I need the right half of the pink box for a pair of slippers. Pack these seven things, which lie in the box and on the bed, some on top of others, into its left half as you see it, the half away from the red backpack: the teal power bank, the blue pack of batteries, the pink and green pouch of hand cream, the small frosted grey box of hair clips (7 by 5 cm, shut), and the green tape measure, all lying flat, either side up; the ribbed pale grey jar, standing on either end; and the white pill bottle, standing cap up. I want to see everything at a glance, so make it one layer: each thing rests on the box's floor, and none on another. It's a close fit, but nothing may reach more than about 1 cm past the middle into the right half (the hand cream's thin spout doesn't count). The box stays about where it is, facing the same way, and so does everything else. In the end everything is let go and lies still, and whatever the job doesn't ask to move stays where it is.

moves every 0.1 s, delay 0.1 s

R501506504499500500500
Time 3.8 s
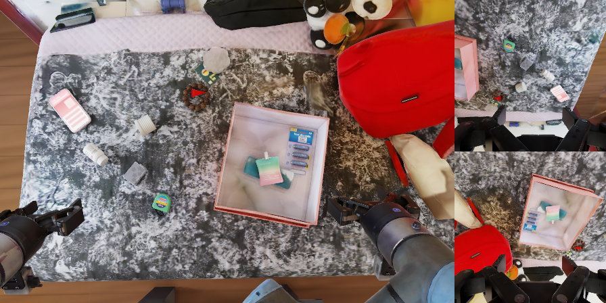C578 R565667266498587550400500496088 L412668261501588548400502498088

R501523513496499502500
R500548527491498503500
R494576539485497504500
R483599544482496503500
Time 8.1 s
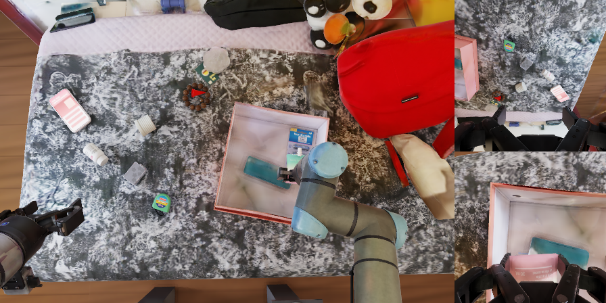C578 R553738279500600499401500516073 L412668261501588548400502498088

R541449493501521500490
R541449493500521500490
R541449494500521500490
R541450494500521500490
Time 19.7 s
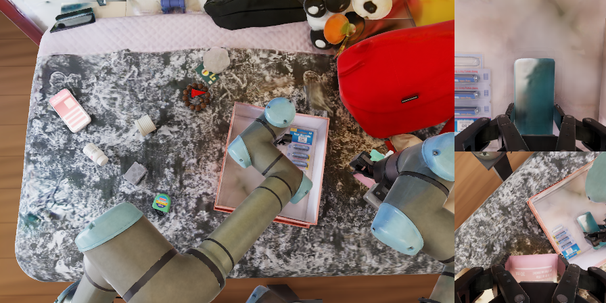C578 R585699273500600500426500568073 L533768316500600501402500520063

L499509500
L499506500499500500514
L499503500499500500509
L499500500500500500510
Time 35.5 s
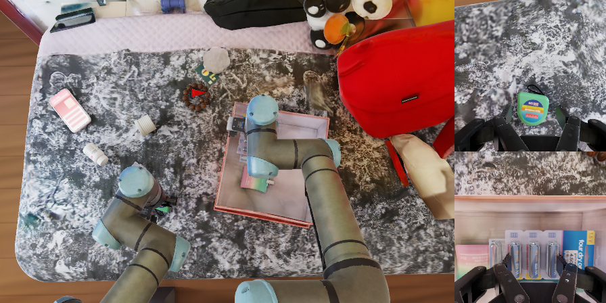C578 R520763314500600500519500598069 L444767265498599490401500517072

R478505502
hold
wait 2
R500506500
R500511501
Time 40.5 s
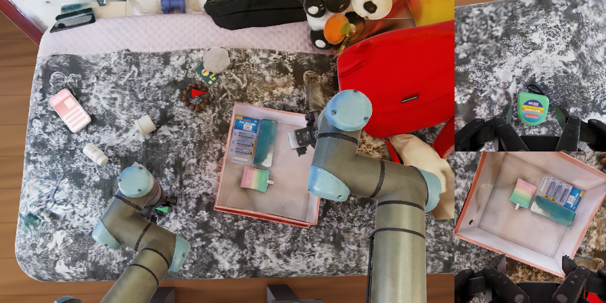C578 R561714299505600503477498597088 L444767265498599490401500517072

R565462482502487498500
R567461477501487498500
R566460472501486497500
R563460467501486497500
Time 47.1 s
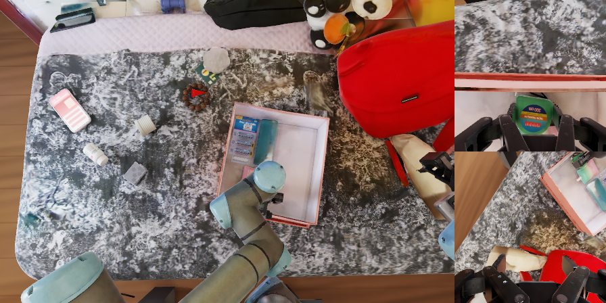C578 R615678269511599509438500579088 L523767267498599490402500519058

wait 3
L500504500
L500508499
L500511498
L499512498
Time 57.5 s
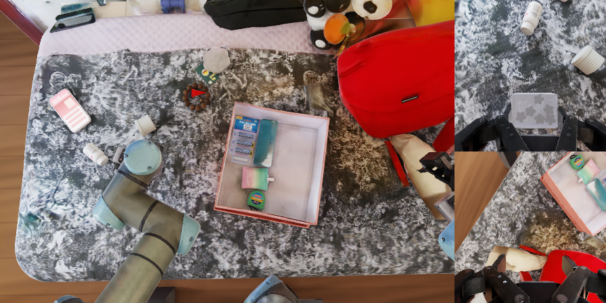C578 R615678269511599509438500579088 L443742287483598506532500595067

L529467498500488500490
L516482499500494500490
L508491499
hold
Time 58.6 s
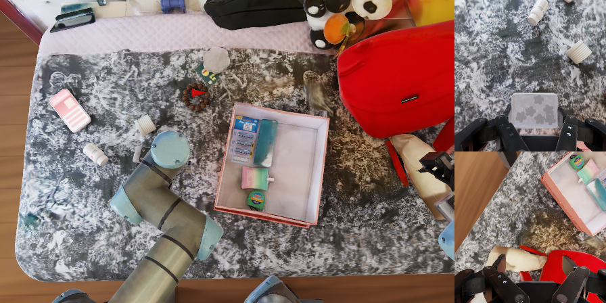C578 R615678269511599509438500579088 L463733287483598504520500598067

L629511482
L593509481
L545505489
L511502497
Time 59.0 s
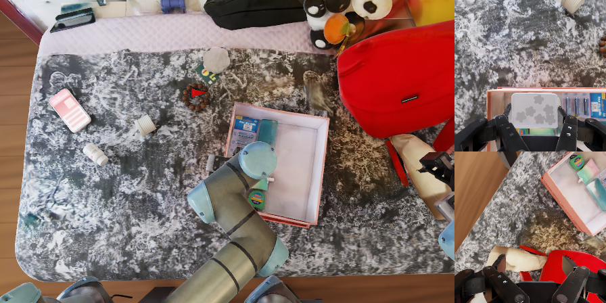C578 R615678269511599509438500579088 L503736281483598504520500598067

hold
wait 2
L501510501
L502535503
L501565503
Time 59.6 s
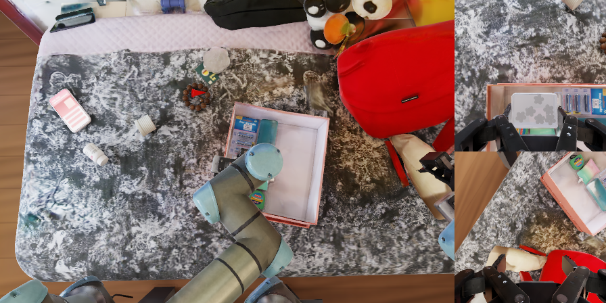C578 R615678269511599509438500579088 L504738281483598504520500598067

L497583501
L493579498
L493556497
L496527498
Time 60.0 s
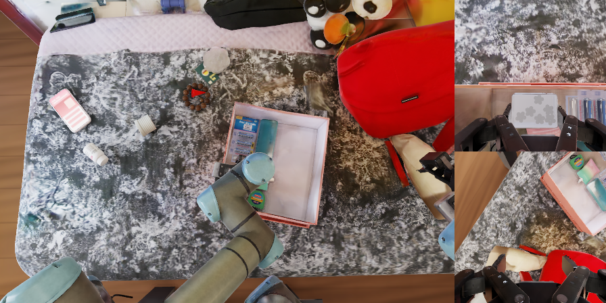C578 R615678269511599509438500579088 L503764282483598504520500598067

L499507500
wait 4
L499505500
L497510500
L497513500
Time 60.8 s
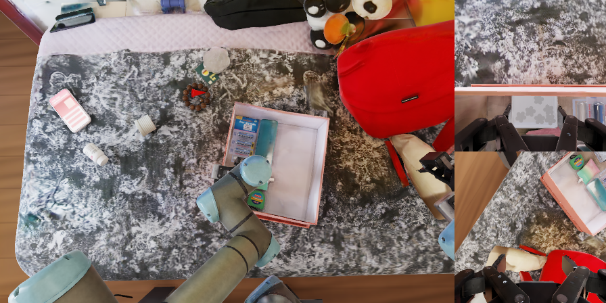C578 R615678269511599509438500579088 L503769281483598504520500598067

L497512500
L499510500
L499509500
L499505500500500500514
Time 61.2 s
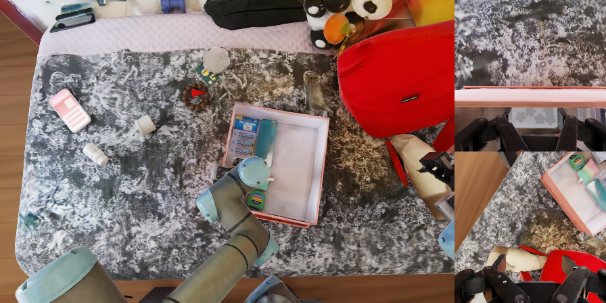C578 R615678269511599509438500579088 L502773282483598504520500598067

L499503499500500500510
L499501499500500500510
L500500499500500500505
hold
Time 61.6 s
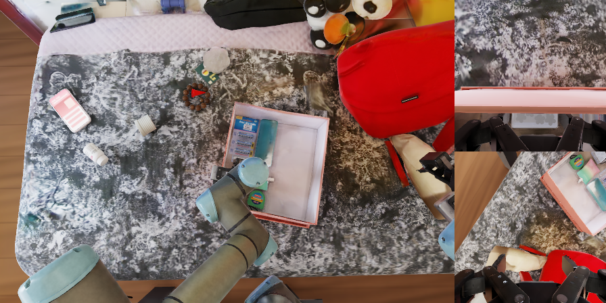C578 R615678269511599509438500579088 L502774281483598504520500598077

hold
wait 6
L500490501
L500479502
L502473509
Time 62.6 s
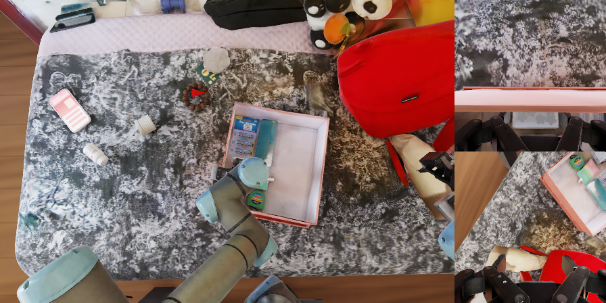C578 R615678269511599509438500579088 L502772281482598503520500598076

L503476514
L502486512
L500494506
hold
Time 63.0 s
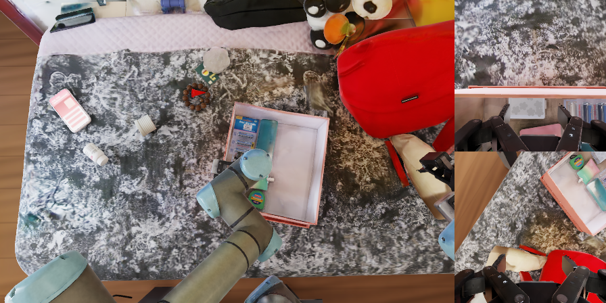C578 R615678269511599509438500579088 L503765284483598503520500598076

hold
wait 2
L501501507500500500460
L501502512500500500460
L501503516500500500460
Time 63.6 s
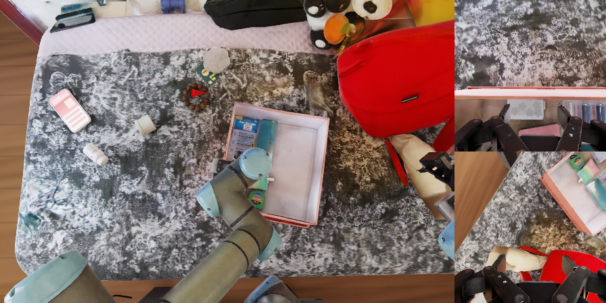C578 R615678269511599509438500579088 L503765286483598504520500598068

L500503515500500500460
L501503516500500500463
L501504516500500500473
L500507514500500500483
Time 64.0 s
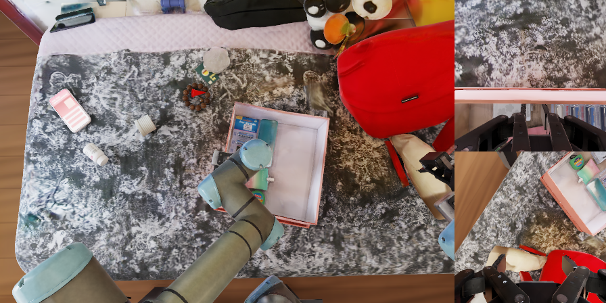C578 R615678269511599509438500579088 L503766292483598504520500598018

L500510511
L500513507
L501514504
L500513498
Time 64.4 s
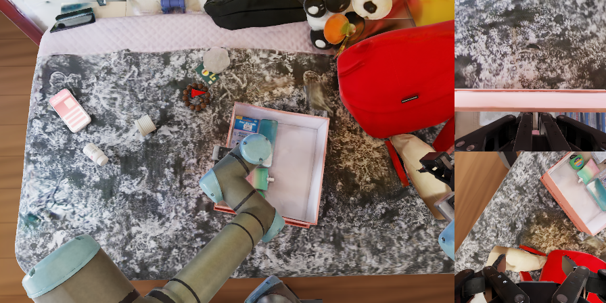C578 R615678269511599509438500579088 L503769295483599504520499598009

L498512493
L497507489
L498503487
L499500486
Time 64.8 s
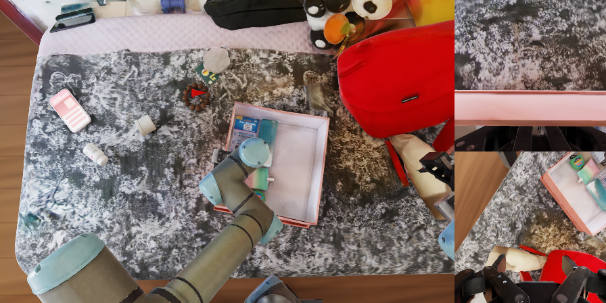C578 R615678269511599509438500579088 L503773293483598504520500598009

L499500486
L498500486
L498499486
L498499486
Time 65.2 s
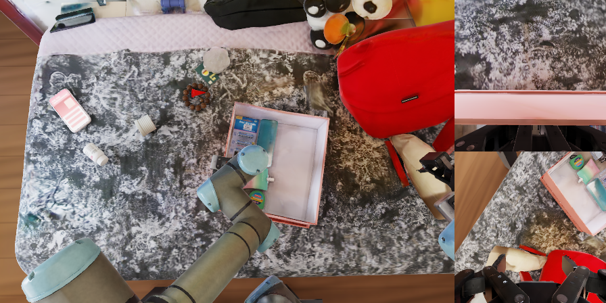C578 R615678269511599509438500579088 L502773288483598504520500598009

L499500486
L499499487
L499499487
L503486496
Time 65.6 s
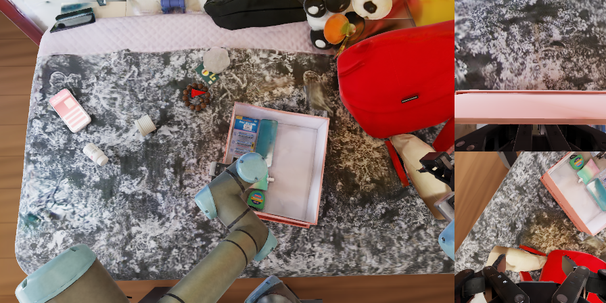C578 R615678269511599509438500579088 L501773284483598504520500598009

L507475503
L508454509
L505444509
L503435509
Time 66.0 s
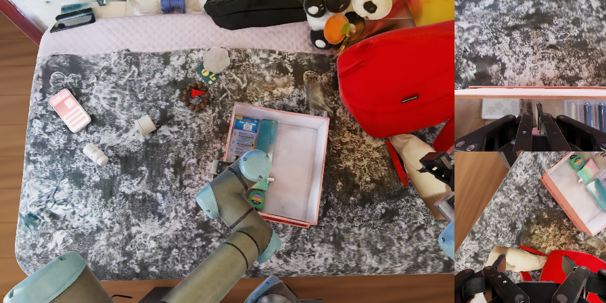C578 R615678269511599509438500579088 L503762285483598504520500598009

L503435510
L493438512500497496540
L483441515501494492540
L470445517502491487540
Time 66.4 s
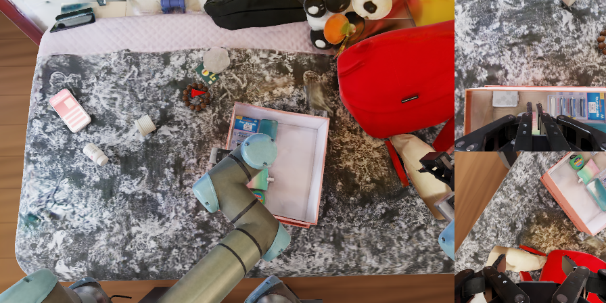C578 R615678269511599509438500579088 L502740289485599504518499598015

L466447518503490485540
L468455517503490485540
L472463514502491488533
L485480507501495493521
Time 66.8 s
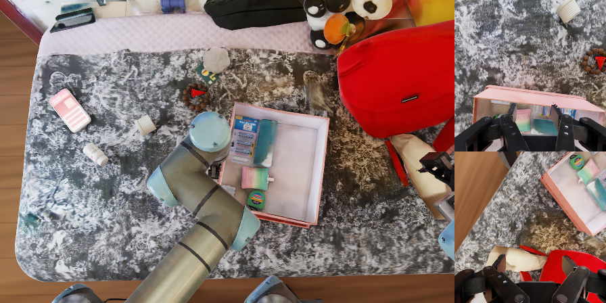C578 R615678269511599509438500579088 L491722295502600506506494600064

L493490503501498497509
hold
hold
hold
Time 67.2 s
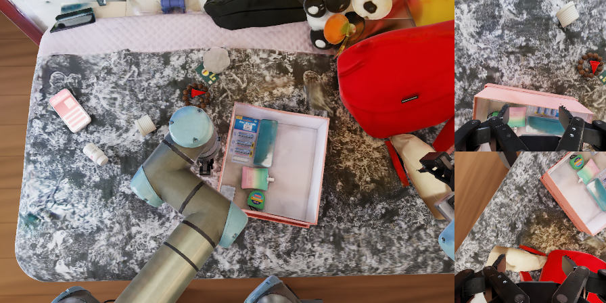C578 R615678269511599509438500579088 L488718296506600507502493600079

hold
L499503503499499499500
L495511511499496496500
L488522523498493492500
L479532535499489487500
L469540543499486483500
L458545548500484480500
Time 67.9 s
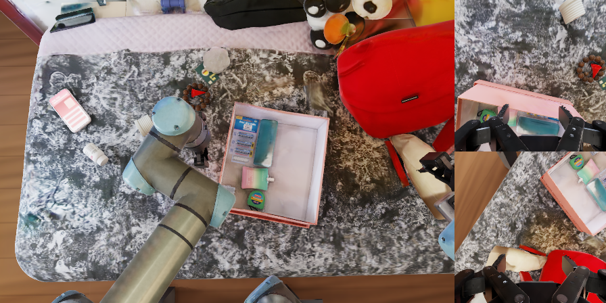C578 R615678269511599509438500579088 L484726305517598506492495600079

L447547549500483479500
L437546547502483478500
L429543542504483478500
L424539533506484478500
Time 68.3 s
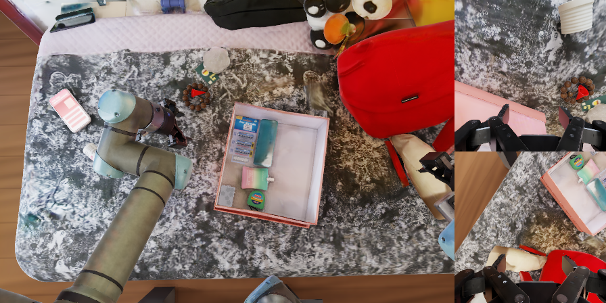C578 R615678269511599509438500579088 L465741323541590514471499596079

L423534524507486480500
L428528514507488483500
L437522507507490487500
L451516502506492490500
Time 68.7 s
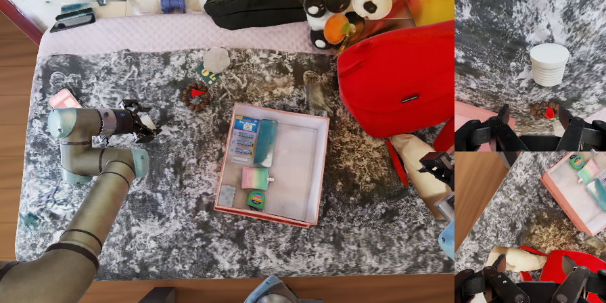C578 R615678269511599509438500579088 L439753332557577529455500589079

L469511499504495494500
L486506499501498497500
L496502499
hold
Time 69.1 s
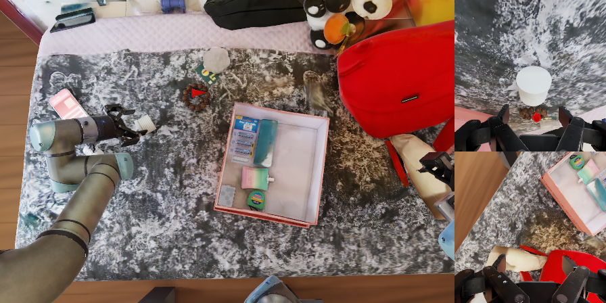C578 R615678269511599509438500579088 L428756332561571536450500586079

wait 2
L499506500
L499512500
L499516500
L499516499
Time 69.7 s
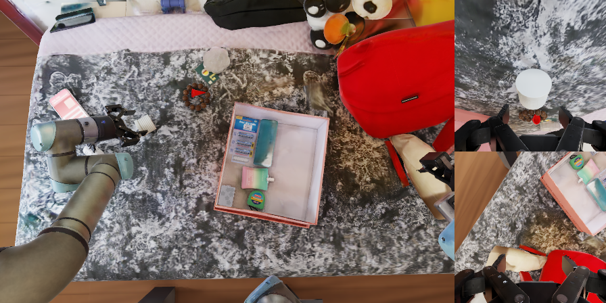C578 R615678269511599509438500579088 L428758332561571536450500586079

L499516499
L500516499
L500516500
L500515500
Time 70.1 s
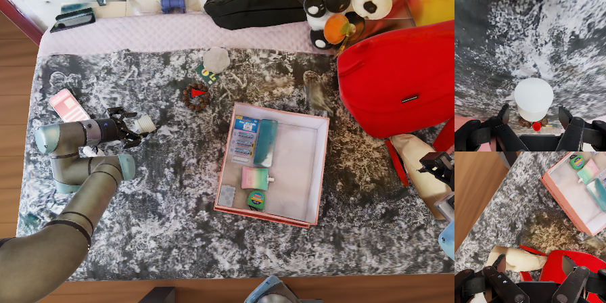C578 R615678269511599509438500579088 L428763332561571536450500586079

L500515500
L500514500
L500510500500499500460
L500505500500499500460
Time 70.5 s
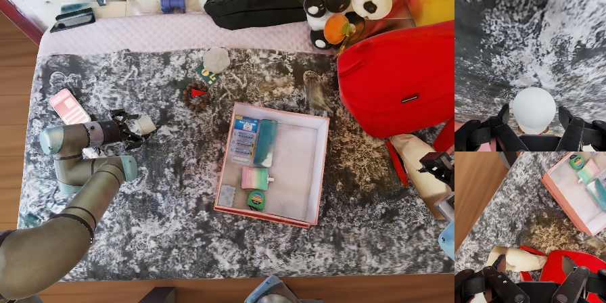C578 R615678269511599509438500579088 L428768332561571536450500586078

L500502499500499500460
L501501499500500500460
L501501499500500500460
L501501500500500500460
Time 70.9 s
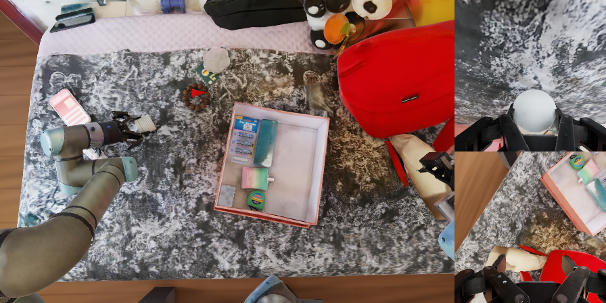C578 R615678269511599509438500579088 L428769332561571536449500586058

L500501500500500500460
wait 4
L501487499
L502472498
L511460494499502507490
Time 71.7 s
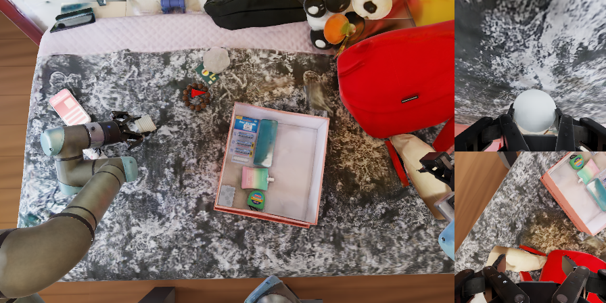C578 R615678269511599509438500579088 L428767332561571536449500586058

L519459490498505513490
L528460486497507519490
L529460485497507519490
L530460484497507519490
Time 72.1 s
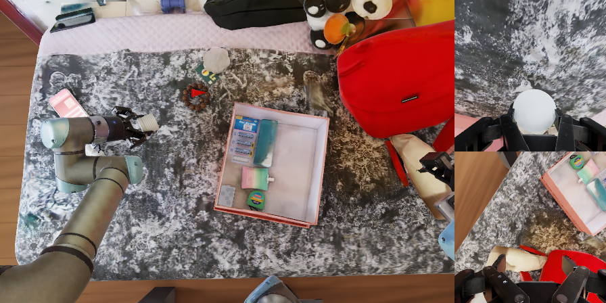C578 R615678269511599509438500579088 L435753328550581531454495589058

L529459484497507519490
L529459484497507519490
L530458485497507519490
L530459485497507519490
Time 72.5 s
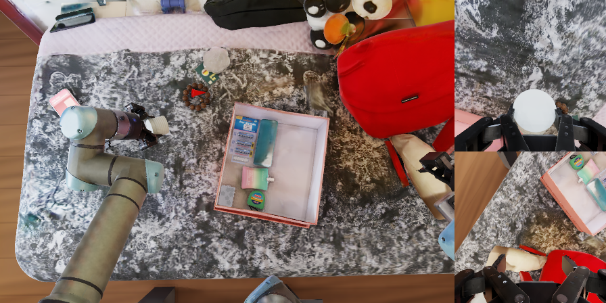C578 R615678269511599509438500579088 L445740321532592523465489593058

L530458485497507519490
L530459485497507519490
L530458485497507519490
L530459485497507519490
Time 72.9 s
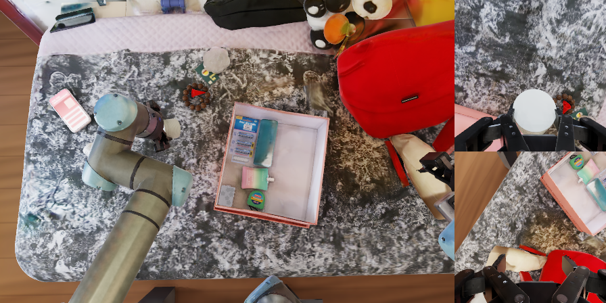C578 R615678269511599509438500579088 L456726315510598517476486596058

L530458485497507519490
L527462486497507517490
L525464487498506515490
L515479492499503509490
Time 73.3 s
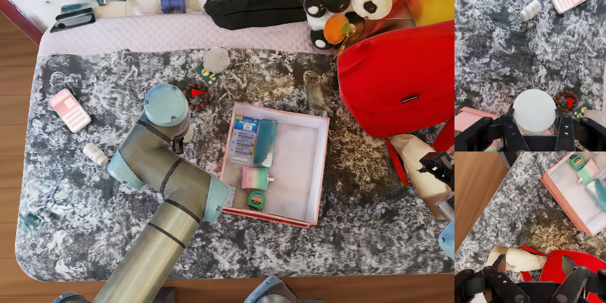C578 R615678269511599509438500579088 L466712310489598513488486598058

L507490497500501504490
L500499501
hold
hold
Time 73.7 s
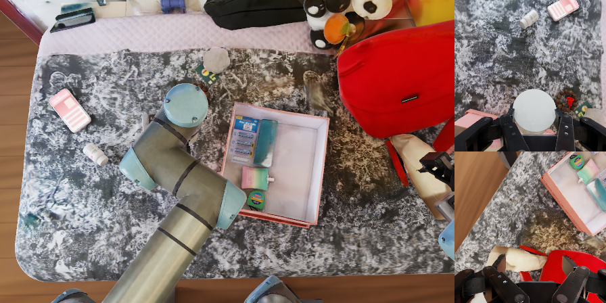C578 R615678269511599509438500579088 L469708308483598513491486599058

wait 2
L505504499499501502490
L519515493496502508490
L538530484492505517490
L554540476490508525490
L562542470491511531490
L564538466494513533490
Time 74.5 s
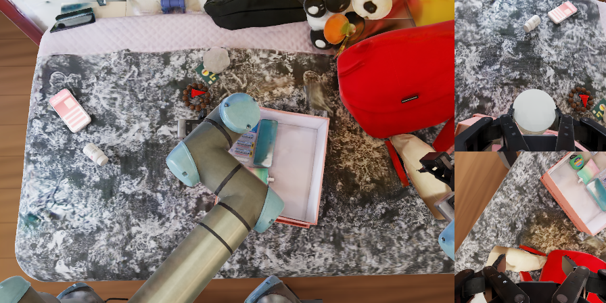C578 R615678269511599509438500579088 L482719302462592506500494600058

L560531467497514531490
L549523472500513525490
L533515481501509517490
L515507491501504508490
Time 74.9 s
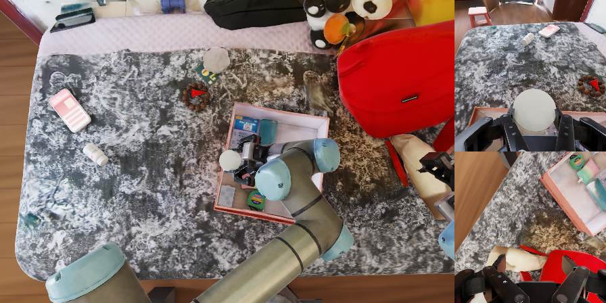C578 R615678269511599509438500579088 L502729291434574512518500598058

L505502498
hold
hold
hold
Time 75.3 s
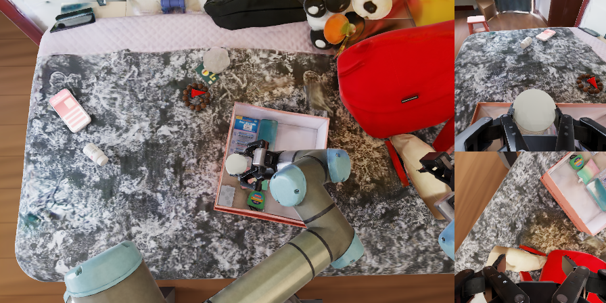C578 R615678269511599509438500579088 L504730290431571514520500598058

hold
L500519501
L500561502
L497598501
L494592499
L494550499
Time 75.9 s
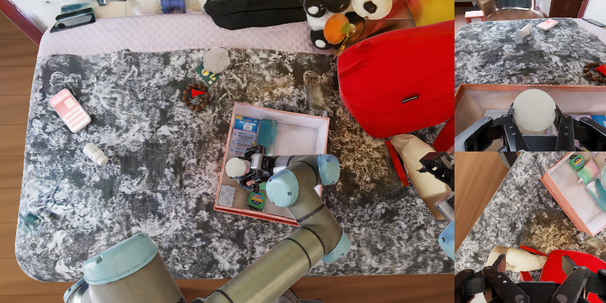C578 R615678269511599509438500579088 L504752290431571514520500598058

L497514500
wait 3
L499505501
L498509502
L498512502
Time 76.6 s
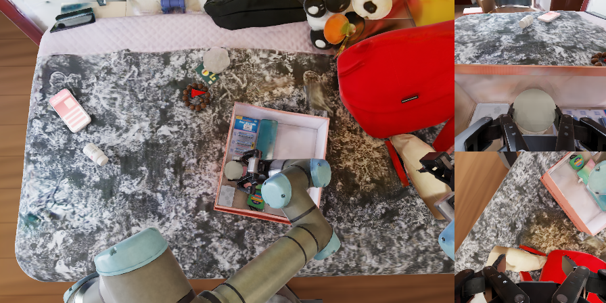C578 R615678269511599509438500579088 L503761290431571514520500598058

L499511501
L500510500
L500509500
L500508500
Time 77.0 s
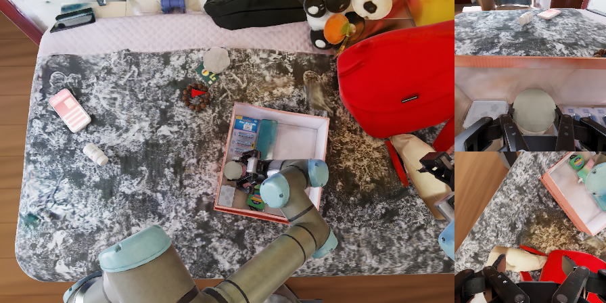C578 R615678269511599509438500579088 L503765290431571514520500598058

L500509500
L500506500500500500514
L500503500500500500511
L500501500500500500511
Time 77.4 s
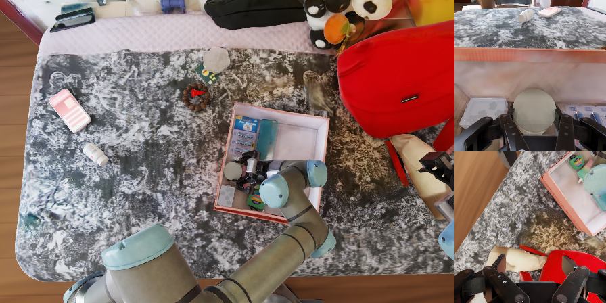C578 R615678269511599509438500579088 L503767290431571514520500598060

L500501500500500500507
hold
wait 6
L500483500
L501466500
